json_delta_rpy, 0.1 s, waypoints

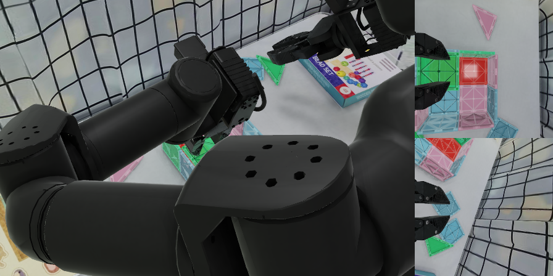R 493 -203 159, 70 32 -64, 42 -91 1, 21. L 413 34 100, 31 0 -95, -1 -100 0, 40. Camera -108 381 872, 53 -36 -77, -56 -83 0

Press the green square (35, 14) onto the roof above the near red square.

{"right": {"position": {"x": -0.5, "y": 0.8, "z": 0.5}, "rotation": {"roll": 0.2, "pitch": 0.0, "yaw": 0.3}, "grip": 0.21}, "left": {"position": {"x": 1.8, "y": 0.1, "z": 1.1}, "rotation": {"roll": 0.0, "pitch": 0.1, "yaw": 0.0}}}
